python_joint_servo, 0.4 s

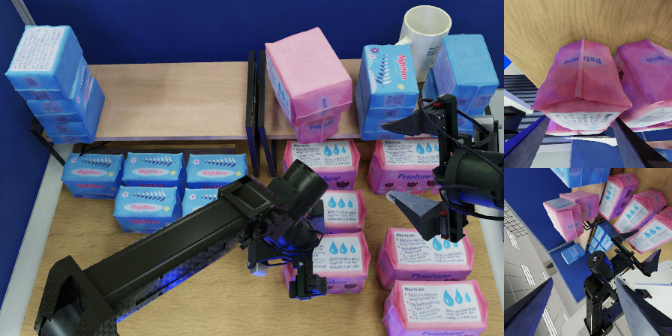R joints 14 77 94 -52 -31 88, 338 -132 367, 53 66 -53, -58 -18 -80, 88. L joints -44 117 99 -49 14 -136, 317 -62 106, 5 -45 -89, 100 1 5, 88. Camera 5 -5 859, 54 8 -83, 5 -100 -6
right.servo_j([0.243, 1.351, 1.639, -0.911, -0.532, 1.534])
right.gripper.move(0.088)
left.servo_j([-0.761, 2.037, 1.734, -0.860, 0.249, -2.373])
left.gripper.move(0.088)

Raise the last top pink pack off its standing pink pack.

right.gripper.move(0.089)
left.servo_j([-0.753, 1.859, 1.705, -0.863, 0.092, -2.318])
left.gripper.move(0.089)
